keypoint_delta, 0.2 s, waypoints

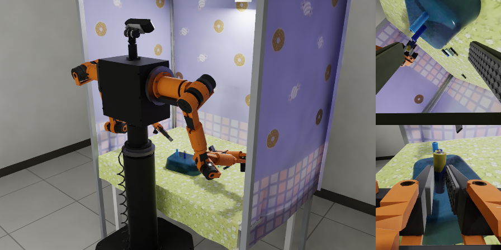R 57 826 1754, -77 27 58, 62 9 78, 13. L -111 802 1939, 66 50 -56, 20 60 78, 71. Camera 938, 0 34 94, 100 0 0

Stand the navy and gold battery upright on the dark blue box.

R482515520507479517502472509 L500499502501503505499499497
